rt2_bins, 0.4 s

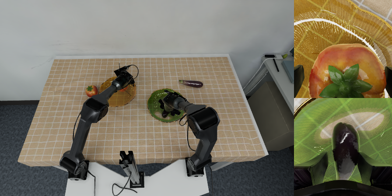R 327 -196 30, 25 -10 -96, 61 79 8, 50. L 512 105 35, 36 21 -91, 51 -86 0, 101. Camera -157 -43 954, 53 -2 -85, -3 -100 0

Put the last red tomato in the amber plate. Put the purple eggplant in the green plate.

0 149 107 171 133 118 84 115 112 138 164 124 120 148 0
